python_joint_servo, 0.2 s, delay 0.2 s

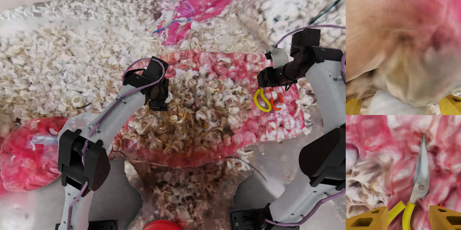R joints -12 123 112 -61 -7 -15, 481 -380 175, 32 6 -95, 9 -100 -3, 37. L joints -30 138 119 -48 6 -113, 476 5 101, 28 -29 -92, 95 -9 31, 67. Camera 143 -4 789, 34 -2 -94, -7 -100 0
right.servo_j([-0.211, 2.149, 1.954, -1.071, -0.123, -0.269])
right.gripper.move(0.037)
left.servo_j([-0.526, 2.412, 2.077, -0.842, 0.108, -1.973])
left.gripper.move(0.067)

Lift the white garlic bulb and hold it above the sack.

right.servo_j([-0.147, 2.020, 1.694, -0.835, -0.401, -0.425])
left.servo_j([-0.529, 2.415, 2.069, -0.837, 0.102, -1.980])
left.gripper.move(0.016)
